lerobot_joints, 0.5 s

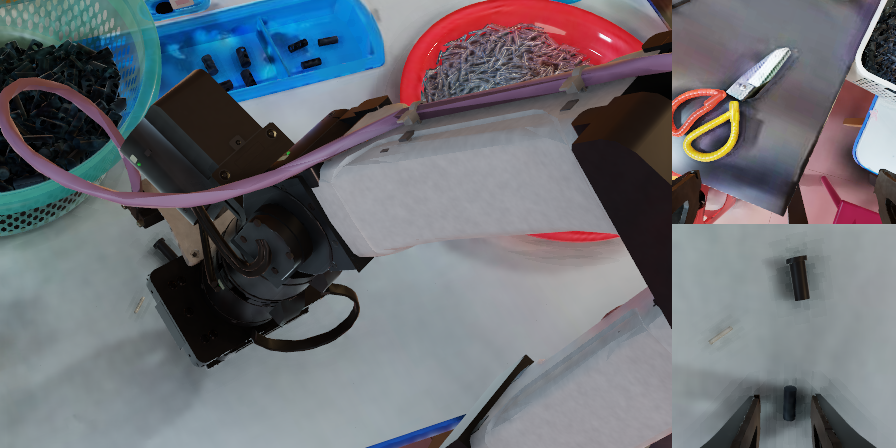R joints 4 79 27 -22 4 15, 234 -226 14, 28 -4 -96, -20 -98 -1, 26. L joints 13 73 91 -80 6 10, 270 271 312, 47 0 -88, 1 -100 1, 90. Camera -16 97 765, 27 -49 -83, -74 -66 15
{"right_j1.pos": 3.6, "right_j2.pos": 78.9, "right_j3.pos": 27.2, "right_j4.pos": -22.3, "right_j5.pos": 3.7, "right_j6.pos": 14.7, "right_grip.pos": 28, "left_j1.pos": 12.5, "left_j2.pos": 73.3, "left_j3.pos": 90.7, "left_j4.pos": -79.6, "left_j5.pos": 6.0, "left_j6.pos": 10.2, "left_grip.pos": 100}

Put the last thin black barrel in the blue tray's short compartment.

{"right_j1.pos": 4.0, "right_j2.pos": 78.1, "right_j3.pos": 26.5, "right_j4.pos": -21.5, "right_j5.pos": 5.2, "right_j6.pos": 15.8, "right_grip.pos": 28, "left_j1.pos": 12.5, "left_j2.pos": 73.3, "left_j3.pos": 90.7, "left_j4.pos": -79.6, "left_j5.pos": 6.0, "left_j6.pos": 10.2, "left_grip.pos": 100}
